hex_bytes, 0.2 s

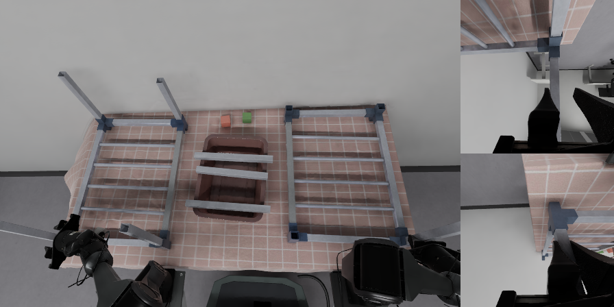R 439 821 98, 4 80 59, -100 1 5, 20. L -584 770 108, -85 51 16, -19 0 -98, 49. Camera 941, -8 90 42, 100 9 0

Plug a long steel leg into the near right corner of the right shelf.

8017FE805800800800FFF8008008008008008007F3
